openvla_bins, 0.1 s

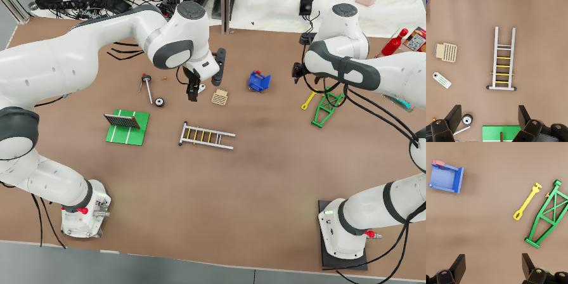R 373 -243 1091, 0 39 92, 100 1 -1, 75. L -61 -184 975, -2 39 92, -13 91 -39, 77. Camera 1162, 1 -39 -92

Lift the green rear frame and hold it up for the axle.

141 124 142 124 124 111 100 122 114 143 121 132 140 180
